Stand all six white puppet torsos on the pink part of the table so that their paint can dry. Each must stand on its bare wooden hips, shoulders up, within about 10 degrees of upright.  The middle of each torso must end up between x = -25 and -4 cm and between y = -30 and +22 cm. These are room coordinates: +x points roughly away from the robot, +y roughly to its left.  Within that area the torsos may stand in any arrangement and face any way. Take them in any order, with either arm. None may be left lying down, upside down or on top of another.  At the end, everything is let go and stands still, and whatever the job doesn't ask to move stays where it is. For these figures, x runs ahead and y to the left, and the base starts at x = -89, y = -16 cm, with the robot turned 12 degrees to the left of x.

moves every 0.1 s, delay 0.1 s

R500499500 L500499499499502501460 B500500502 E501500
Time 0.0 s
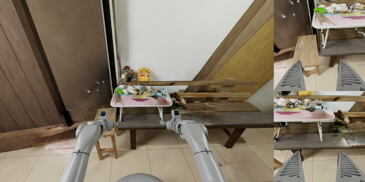C531 R561666406502566575600501497119e547604260 L445667407500566575600503498119e432604263 E500530

L499499499497504502460
R500497500 L496495499495508504460
R500496500 L493492499493510506482
R500495500 L486486497490514508491
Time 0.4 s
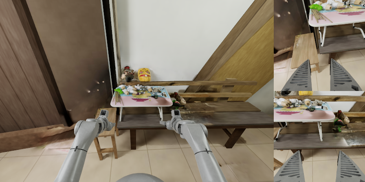C531 R561666406502566575600501497119e547604260 L445667405504571571599506489061e427601266 E500530

R500494500 L481481494488517509500
R500492501 L472475493487520511500
R500491501 L469473492485522512500
R500489501 L461471492485522513500
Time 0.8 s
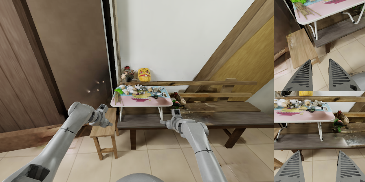C531 R561664406502566575600501497119e547604260 L443663400513584553591512459056e409587281 E500530

R500488501 L458468495486521512500
R500488501 L459467496486521511500
R500488502 L461464500487522510500
R500487502 L463461502488522508500
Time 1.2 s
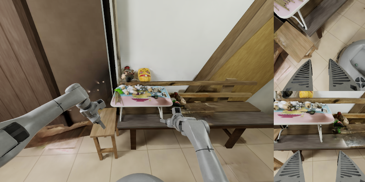C531 R561660406502566575600501497119e547604261 L431656391512597521565509425056e397555299 E500530

R500486501 L467461502488522507500
R500487501 L472465499488522506500
R500487501 L476468496489522504500e518445525
R500487502 L480472496491519503500e520444522
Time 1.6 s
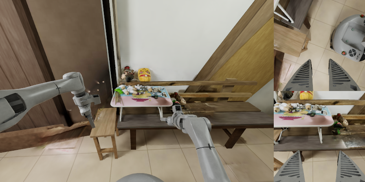C531 R562657407498566575600501502119e555606263 L422650379507600497542494409056e406536304 E500530

R499487502 L479466503494517502500e525447520
R499487501 L480466504496516500500
R500488501 L481469500496516499500
R500489501 L474473486498518496500
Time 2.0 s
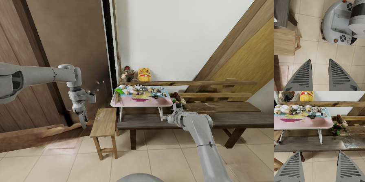C531 R562653408498566575600501502119e555605264 L412643373503598483520482404056e411520308 E500530

R500489501 L467470481501520492500
R500490502 L467482472506514490500
R500491502 L472489477511507490500
R500493501 L482498480511502491500
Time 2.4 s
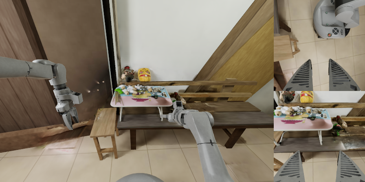C531 R562650408498566575600501502119e555605265 L401636364511599489497489401056e403513300 E500530

R500494501 L488505485510500492500
R500495501 L495506492507499495500e484497477
R500495501 L498506496505499497500e494496489
R500497501 L503497505504500498500
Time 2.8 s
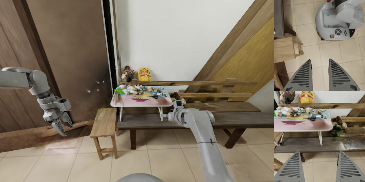C531 R562649408498566575600501502119e555605265 L397640358517598498498498400056e393512288 E500530

R499497501 L503496503
R499498501 L502498501
R500498501 L502499501
L502499500
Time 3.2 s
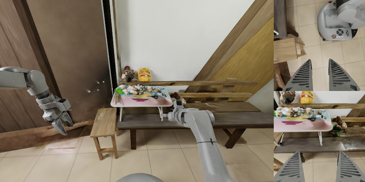C531 R562648408498566575600501502119e555605265 L397639359518598500498500400056e392511287 E500530

L502499500
B505499498
B510498495
B515498493
B519497491
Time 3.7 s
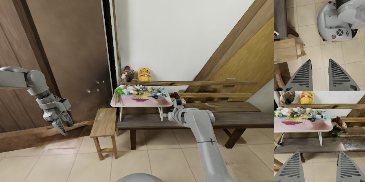C531 R563648408498566575600501501119e555605266 L398639361519598500497501400056e393511288 E500530

B521497491
B521496490
B522496491
B522496491
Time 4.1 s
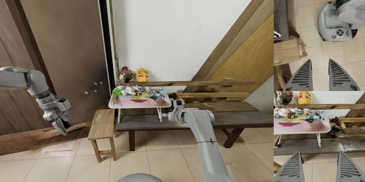C531 R565644412501566575600501498119e553601270 L399635369519598499494501400056e391507296 E500530

B522496490
B522496491
B522496491
B522496490
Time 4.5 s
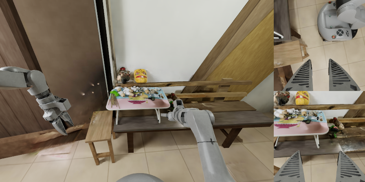C530 R561644410500566575600501499119e549600267 L395634366519598500494501400056e387506294 E500530

B522496490
B522496490
B522496491
B522496491
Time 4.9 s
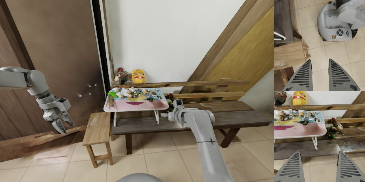C530 R564645408502566575600501497119e550601266 L398635367519598499493501400056e389507294 E500530

B522496491
B522496491
B522496491
B522496491
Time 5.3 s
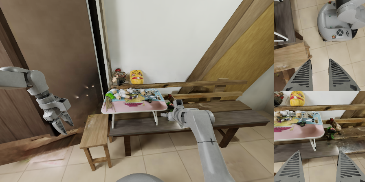C530 R562645410500566575600501499119e551602268 L396636366519598500495501400056e389508294 E500530

B522496490
B522496490
B522496490
B522496491
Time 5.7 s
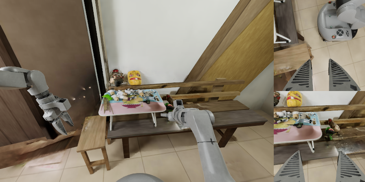C531 R565647408501566575600501498119e552604266 L399638366519598499494501400056e391510293 E500530

B522496491
B522496491
B522496491
B522496491
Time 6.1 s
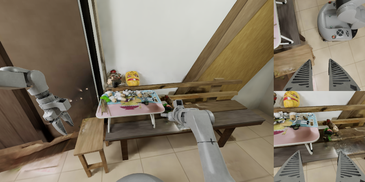C530 R561642413499566575600501501119e552598271 L396632366519598500496501400056e390504293 E500530

B522496491
B522496490
B522496490
B522496490
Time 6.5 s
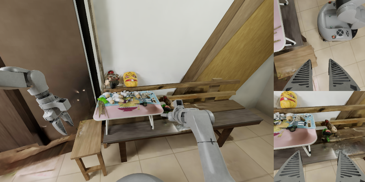C530 R564645407501566575600501498119e551602265 L398636365519598499493501400056e390508292 E500530

B522496491
B522497491
B522497491
B522497491
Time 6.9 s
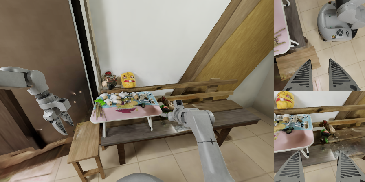C531 R564646408501566575600501499119e552603266 L398637365519598499494501400056e390509293 E500530

B522496491
B522496491
B522496490
B522496490
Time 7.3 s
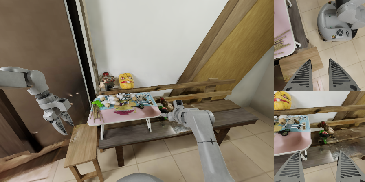C531 R567649407500566575600501500119e557606264 L402640362519598500495501400056e395512289 E500530

B522496490
B523496491
B523496491
B523496491
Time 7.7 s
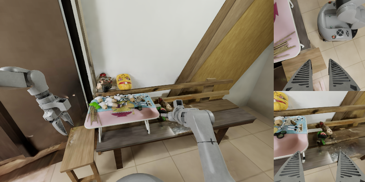C531 R563647409500566575600501500119e553604267 L398638364519598500495501400056e391510291 E500530

B522496491
B522497490
B522497490
B522497491
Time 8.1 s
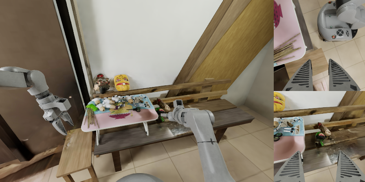C530 R564646409500566575600501499119e553603267 L399637365519598500495501400056e391509292 E500530

B522496491
B522496491
B522496491
B522496490
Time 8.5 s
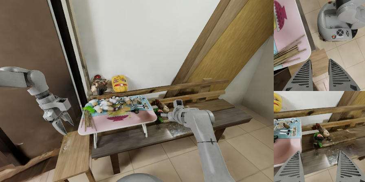C531 R564648409500566575600501499119e553604266 L398638365519598500495501400056e391510292 E500530

B522496490
B522497490
B523497491
B523497491
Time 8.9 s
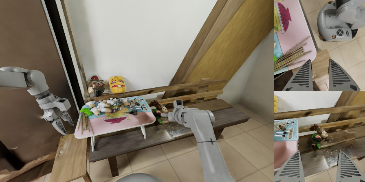C531 R563643411500566575600501499119e552600269 L397634367519598500495501400056e390506294 E500530

B523496491
B523496490
B522496490
B522496491
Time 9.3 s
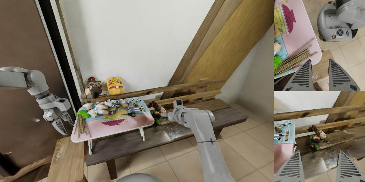C531 R563647410501566575600501499119e550604267 L397638367519598499494501400056e389510294 E500530

B522497491
B522497491
B522497491
B522496490
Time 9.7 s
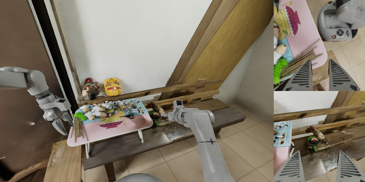C530 R563644409501566575600501499119e551601267 L397635366519598499494501400056e389507293 E500530

B522496490
B522496490
B522496491
B523497491
